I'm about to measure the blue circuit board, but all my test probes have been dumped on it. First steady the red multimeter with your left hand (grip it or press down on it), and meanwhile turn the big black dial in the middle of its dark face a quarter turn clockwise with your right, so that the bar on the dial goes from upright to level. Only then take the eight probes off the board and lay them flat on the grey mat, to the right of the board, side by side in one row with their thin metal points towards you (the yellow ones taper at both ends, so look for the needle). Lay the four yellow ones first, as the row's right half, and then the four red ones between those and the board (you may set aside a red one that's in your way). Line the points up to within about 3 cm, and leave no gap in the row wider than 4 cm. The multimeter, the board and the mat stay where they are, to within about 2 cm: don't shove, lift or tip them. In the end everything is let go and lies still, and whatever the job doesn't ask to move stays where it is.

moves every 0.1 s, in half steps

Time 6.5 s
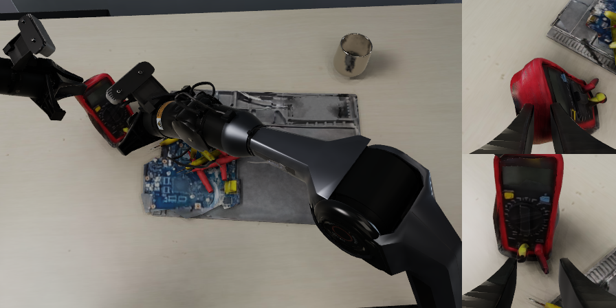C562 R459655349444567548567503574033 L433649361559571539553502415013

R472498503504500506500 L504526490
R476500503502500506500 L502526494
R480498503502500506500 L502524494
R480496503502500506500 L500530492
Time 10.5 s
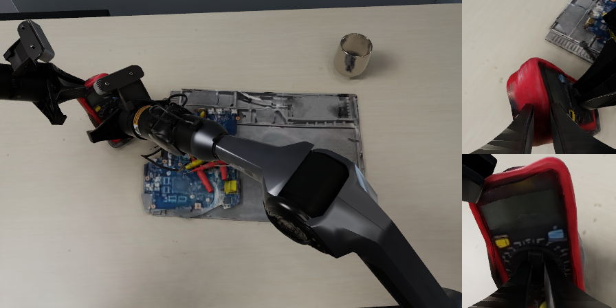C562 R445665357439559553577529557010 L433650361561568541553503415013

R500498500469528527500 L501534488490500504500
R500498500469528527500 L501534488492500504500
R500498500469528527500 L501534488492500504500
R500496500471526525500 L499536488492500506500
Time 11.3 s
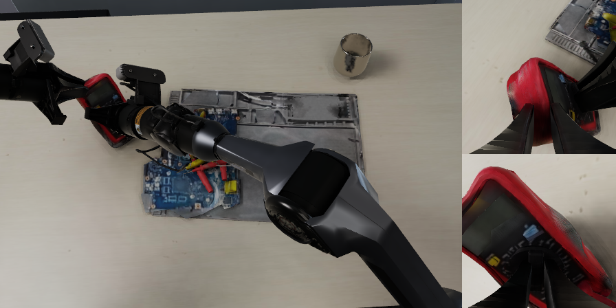C562 R445665357439559553576563518010 L433650361561568541553504415013

R502496502471526527500 L499536488492500506500
R502496502471528527500 L499536488492500506500
R502496502469528527500 L501534488492500504500
R502496502469528527500 L501534488490500504500
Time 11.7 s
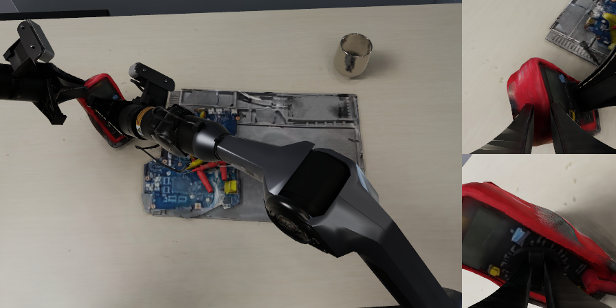C562 R445665357439559553567574496010 L433650361561568541553504415013

R502496504471526525500 L501536488490500504500
R504496504471528527500 L501536488490500504500
R504494504471528527500 L501534488492500506500
R504496504471528527500 L501534488492500506500
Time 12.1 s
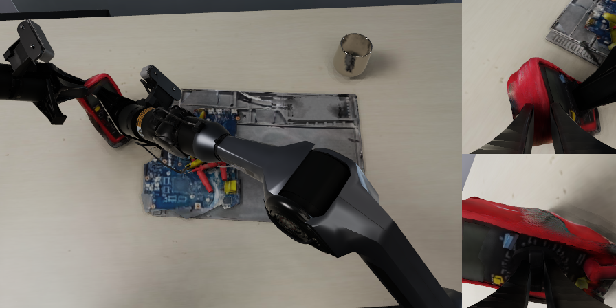C562 R445665356439559553554580474010 L433650361561568541553504415013

R504496504471526525500 L501536488492500506500
R504494504471526525500 L501534488492500504500
R504494506479518517500 L501534488492500504500
R504496506487512511500 L501536486490500504500
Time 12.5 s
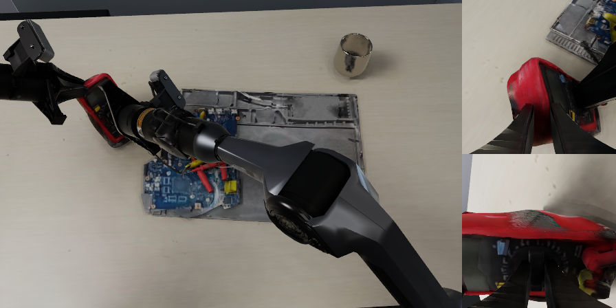C562 R445665356438559552541581458010 L433650361561568541553504415013

R504494504496506506500 L501534486490500504500
R504494504 L501534486490500504500
R504496504 L501534488492500506500
R504494506 L501534488492500504500
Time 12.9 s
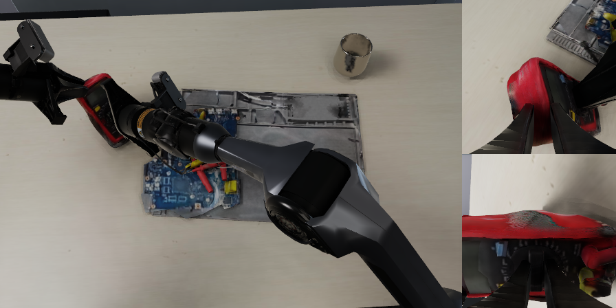C562 R445665356438559553538581455010 L433650361561568541553504415013

R504494504 L501532488492500504500
R504496504 L501532488492500504500
R504496504 L501534488490500504500
R504496504 L501534488490502504500
R504496504 L501534488492502504500
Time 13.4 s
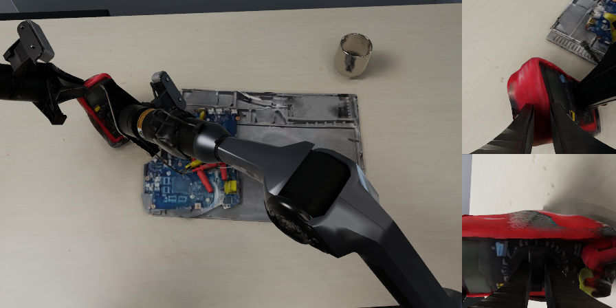C562 R445665356438558553539581456010 L433650361561568541553504415013

R504496504 L503532488492502504500
R504496504 L501532488492500504500
R504498504 L501532488490500504500
R502498502 L501532488490500504500
R502498504 L501532488492502504500
R502498502 L501532488492502504500
R502498502 L501532488492502504500
R502498502 L501532488492500504500
L501532488492500504500
L501532488490500504500
L501532488492500504500
L501532488492502504500
L501532488492502504500
L501532488492502504500
R502498502500500500512 L501532488492502504500
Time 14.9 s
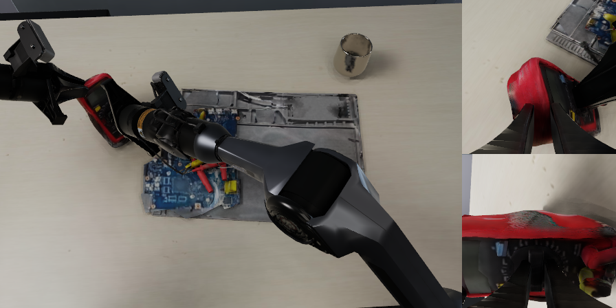C562 R445665357438558553539581456013 L433650361561568541553504415013

R502498502500500500512 L501532488492502504500
R498502500500498500507 L501532488492500504500
R490508490 L501532488492500504500
R489508487 L501532488490502504500
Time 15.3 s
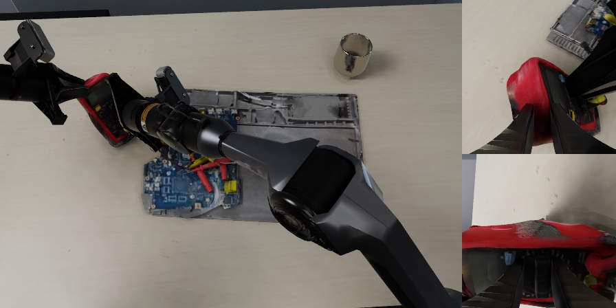C562 R447664358439558554538581455021 L433650361561568541553504416013

R489506487 L501532488490502504500
R501498478498498498500 L504510494492502504500
R515488469496498496500 L508488500492502506500
R536474460495496486500 L506478500494500504500
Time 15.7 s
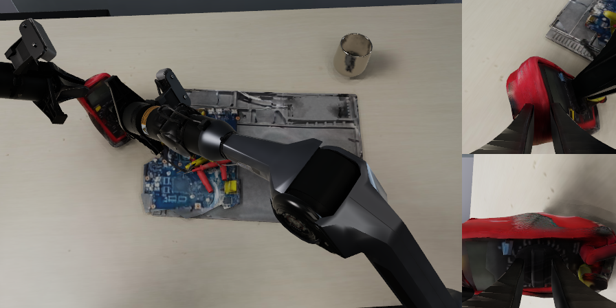C562 R447663356439559553539580455021 L433650361560570540553503415013

R550464456497490478500 L506468500
R558474455496484466500 L500446492500492500517
R562490457494482458500 L493426484500484502517
R566510463490480454500 L488426463498472504509
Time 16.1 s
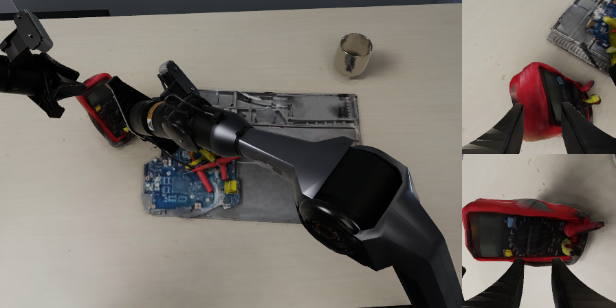C562 R455656349446570547556572458021 L433644359556572541557502418029

R572522467488478451500 L480436447496462506500
R573526469488476451500 L475464433496454504500
R572524467486476453500 L471484433498450504500
R568520467486474455500 L469494433502448502500
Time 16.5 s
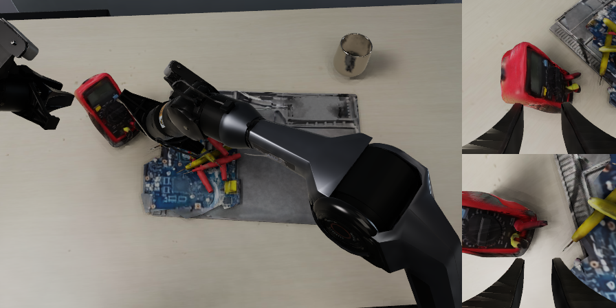C562 R465659344458583537575554463021 L431639349547574548572500430029

R567516469486474457500 L469496433504448502500
R567516469484472459500 L469496431506448500500
R567516469482472461500 L469494433508450500500
R547510478487480473500 L476492457508466500500
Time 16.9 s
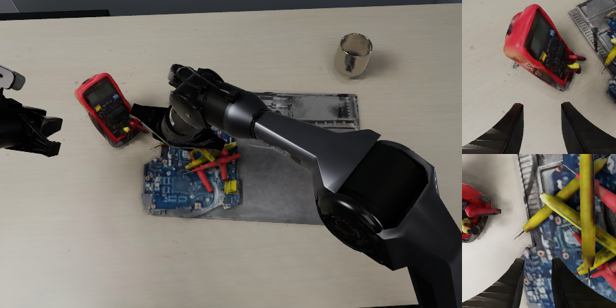C562 R476661338475594523591531474021 L427641336531574560589500454029

R543510480487482475500 L478492461508468498500
R541510480487484477500 L480492461510468498500
R541510480487482477500 L482492459510468498500
R533512485489488483500 L485490475508476498500
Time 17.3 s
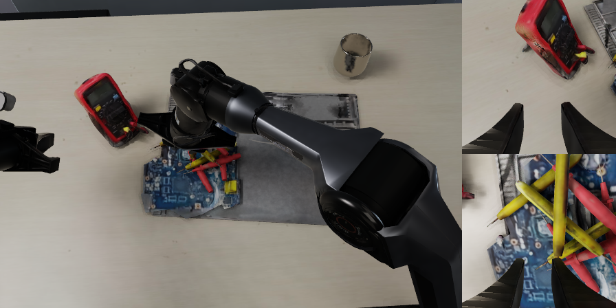C562 R482661335483597516596520482021 L424641329522573565595501468029

R520510491492494490500 L487488481508480498500
R512510497494498494500 L487488481508482498500
R508508498 L487490481510482498500
R508508498 L489490483508484498500
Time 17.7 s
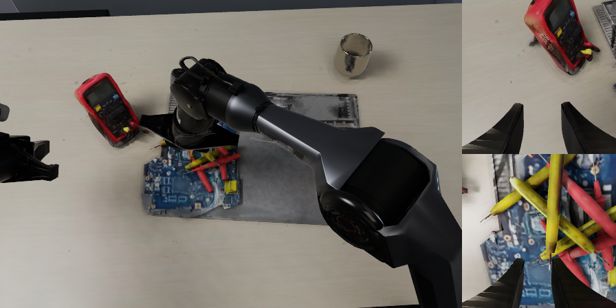C562 R483661335485598514597517484021 L423642326517571568597500475029

R508512498 L489490485508484498500
R506510498 L489488485508484496500
R504508498 L489488485508484498500
L491488488508486498500
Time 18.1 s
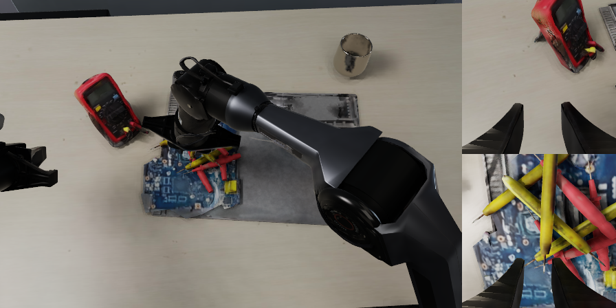C562 R484662335487598513597515483021 L422642323514570570598500481029

L492488494508490498500
L494488500506494500500
L496488502506496500500
L496488502506496500500
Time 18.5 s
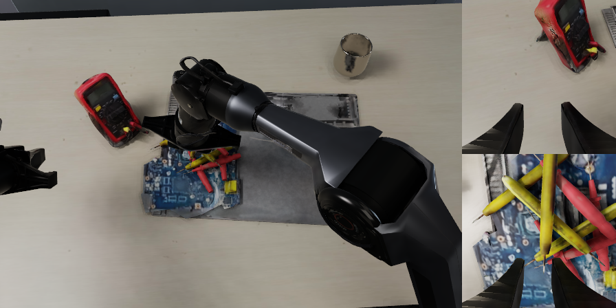C562 R484662335487598513597516483021 L422642322513569571599499483029

L496488502506496502500
L496490502
L498494502
hold
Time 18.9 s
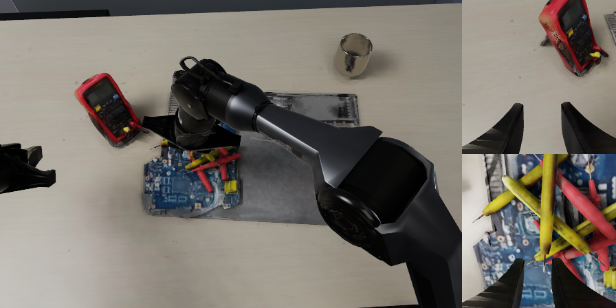C562 R484662335487598513597516483021 L421641322511568573599500485029

hold
hold
hold
R500516500494502494500
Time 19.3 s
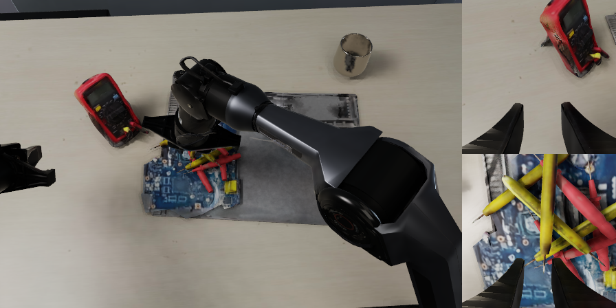C562 R484662335487598513597516483021 L421640322511567573599500485029

R500530502490502490500
R500530502490502490500
R500530498492502492500
R500524498494502494500
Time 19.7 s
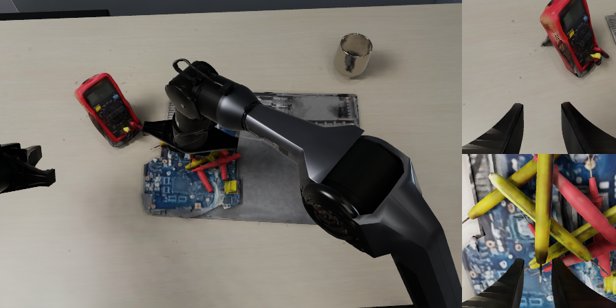C562 R484667335492599508598510483021 L421640322511567573599500486029

R498522500496502496500
R498516500
R498514500498502498500
R498514500
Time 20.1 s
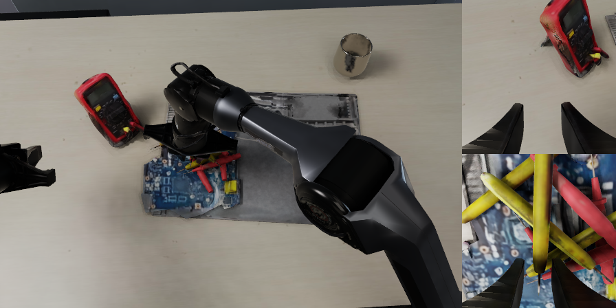C562 R484671335493600506598508482021 L421640322511567573599500486029

R496512500
R496512500
R496512500
R498510498
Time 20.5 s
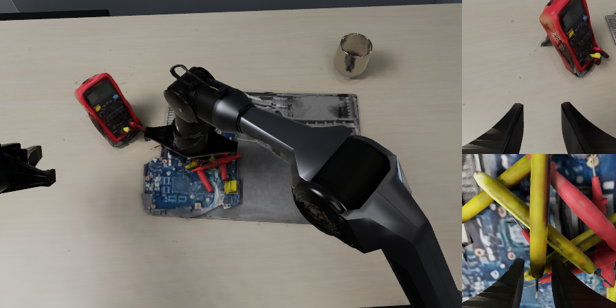C562 R484672335494600506598506482021 L421640322511567573599500485029

R498508498
R496506498
R496504500
R496502500
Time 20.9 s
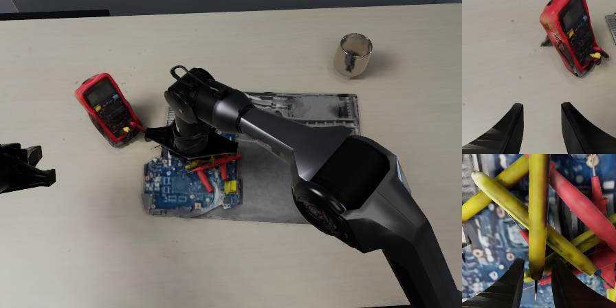C562 R484673335494600506598507482021 L421640322511567573599500485029

R496502500
hold
hold
hold
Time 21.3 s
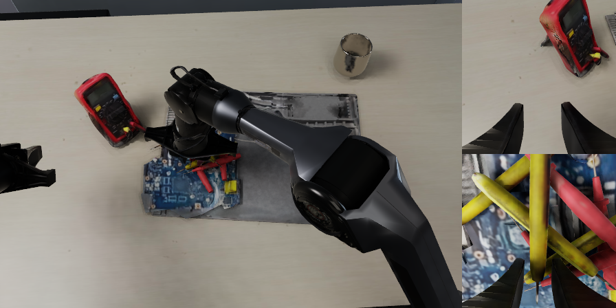C562 R484673335494600506598507481021 L421640322511567573599500485029

hold
R500500498500500498485
R500500498500500498485
R500500500500500498494
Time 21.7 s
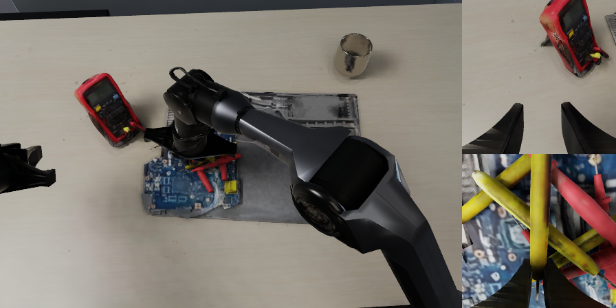C562 R484673335494600506598507481008 L421640322511567573599500485029

hold
hold
hold
R500492500502498502500
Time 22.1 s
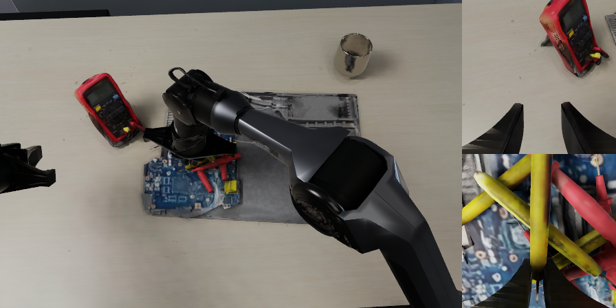C562 R483673335494600506598507481008 L421640322511567573599500485029

R500486500504500504500
R500470500506500508500
R500456500508500510500
R498438504511498515500
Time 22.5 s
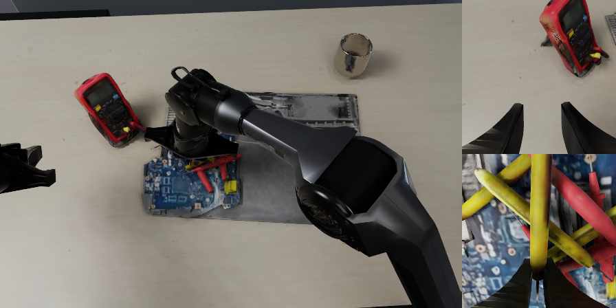C562 R484670334493599508598509481008 L421640322511567573599500485029

R496428506513500517500
R496446506511500515500
R498468506508500510500
R500484506504500506500
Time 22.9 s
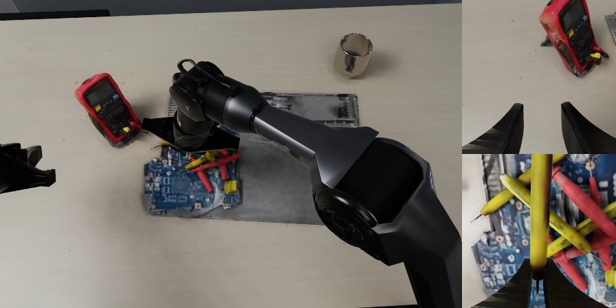C562 R483663334487598513597515482008 L421640322511567573599500485029

R500492504
R500490504
R500490504
R500490504
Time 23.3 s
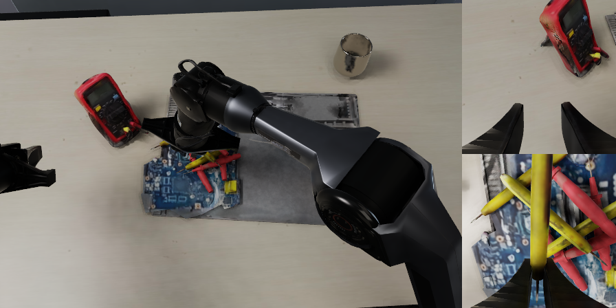C562 R483663334487598513597515482008 L421640322511567573599500485029

R500492504
R502496504
hold
hold
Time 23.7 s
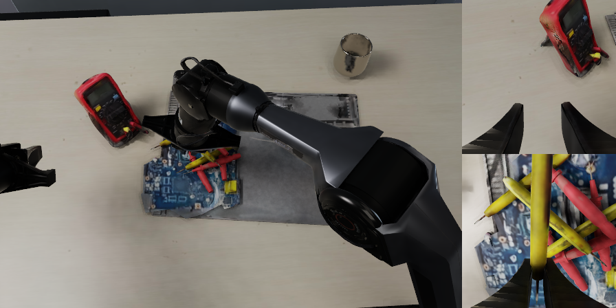C562 R483662335486598513597517482008 L421640322511567573599500485029

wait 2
R528500493500500498500
R559500487500498496500
R579500482500498494500
R583500482502496494500
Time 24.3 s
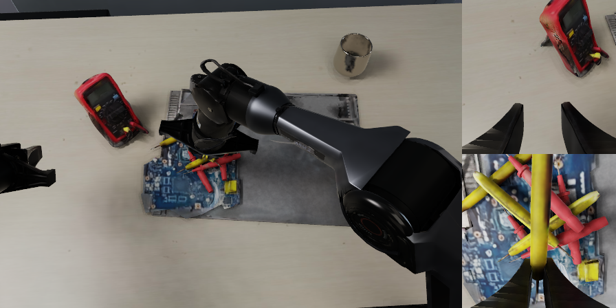C562 R493662332488598513597514483008 L421640322511567573599500485029

R583500482502496496500
R583500484502496496500
R585500484502496494500
R583502484502496494500
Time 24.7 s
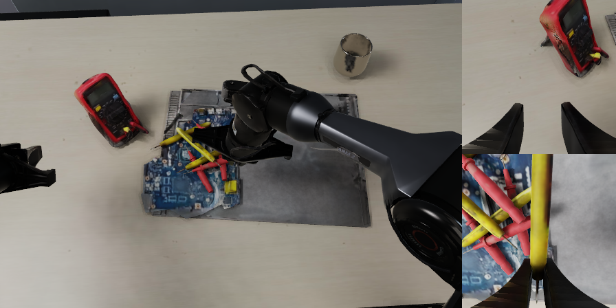C562 R507661329490599513598512484008 L421640322511567573599500485029

R583502482502496494500
R585502484502496494500
R587502484502496494500
R585502484504494494500
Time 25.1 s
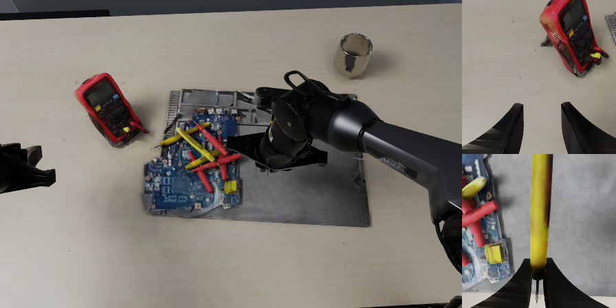C562 R521661325492599513598510485008 L421640322511567573599500485029

R585502484504494492500
R587502482502494492500
R587502484502494492500
R587502482502494492500
